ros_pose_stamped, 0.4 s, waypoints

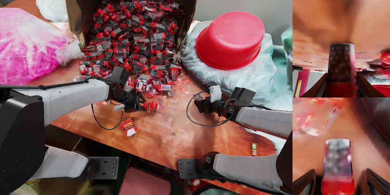R 312 -297 15, 66 22 -72, 31 -95 -1, 69. L 261 15 54, -3 -69 -72, 100 -1 -3, 38. Camera 54 1 555, 45 1 -89, 0 -100 0
right_pose: {position: {x: 0.3122, y: -0.2974, z: 0.0146}, orientation: {x: -0.915, y: -0.142, z: -0.371, w: 0.065}}
right_gripper: {position: 0.0692}
left_pose: {position: {x: 0.2614, y: 0.0149, z: 0.0543}, orientation: {x: 0.657, y: 0.656, z: -0.275, w: 0.250}}
left_gripper: {position: 0.0377}

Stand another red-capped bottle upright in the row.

right_pose: {position: {x: 0.3129, y: -0.2972, z: 0.0153}, orientation: {x: -0.913, y: -0.145, z: -0.376, w: 0.069}}
right_gripper: {position: 0.0293}
left_pose: {position: {x: 0.2622, y: 0.0156, z: 0.0540}, orientation: {x: 0.658, y: 0.655, z: -0.273, w: 0.252}}
left_gripper: {position: 0.0743}
